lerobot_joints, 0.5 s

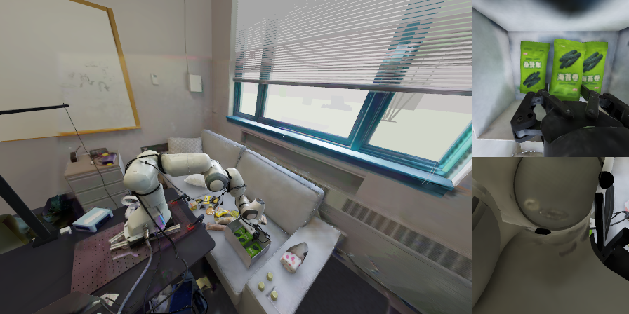R joints -26 87 -1 -70 -5 149 -18, 516 -282 40, -17 1 -98, 8 100 0, 74. Camera -73 -677 1075, 62 64 -45, 74 -67 6
{"j1.pos": -26.4, "j2.pos": 87.0, "j3.pos": -1.5, "j4.pos": -69.6, "j5.pos": -5.3, "j6.pos": 148.7, "j7.pos": -18.4, "grip.pos": 91}

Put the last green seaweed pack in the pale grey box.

{"j1.pos": -26.5, "j2.pos": 87.4, "j3.pos": -1.4, "j4.pos": -68.8, "j5.pos": -5.3, "j6.pos": 148.5, "j7.pos": -18.8, "grip.pos": 90}
